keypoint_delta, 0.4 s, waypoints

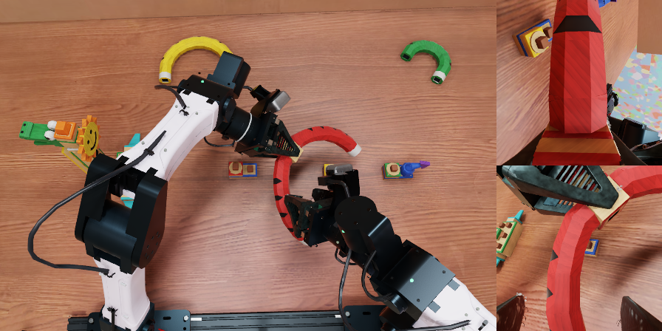R 88 729 200, -51 57 64, 85 44 29, 61. L 68 753 298, 82 53 -24, 49 -85 -20, 31. Camera 908, -1 94 34, 100 1 0

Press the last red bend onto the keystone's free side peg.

R509443482462479475507510509 L497499503485529512515476501
